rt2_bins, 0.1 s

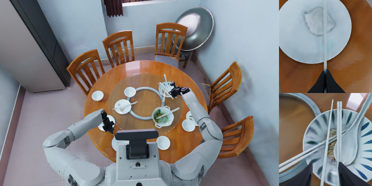R 780 -354 168, 53 42 -73, 62 -79 0, 39. L 434 213 67, -50 -29 -82, -50 87 0, 3. Camera -82 3 1459, 56 -3 -83, -6 -100 0

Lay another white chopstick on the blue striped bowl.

0 125 134 129 128 128 130 141 131 128 131 128 128 129 255
